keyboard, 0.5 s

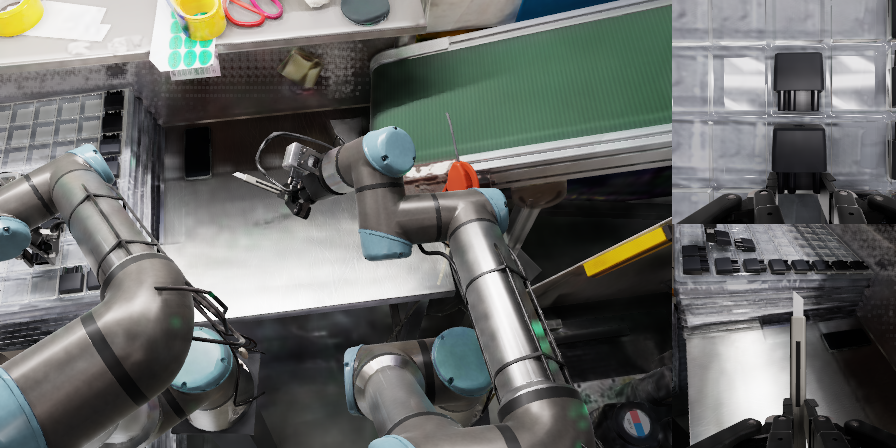R -97 914 628, -57 77 29, 20 -22 96, 12. L -576 1008 535, 0 100 0, 99 0 13, 36. Camera 1190, 0 85 52, 100 0 0

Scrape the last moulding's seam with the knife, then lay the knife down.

R> x12 L> r1 x36
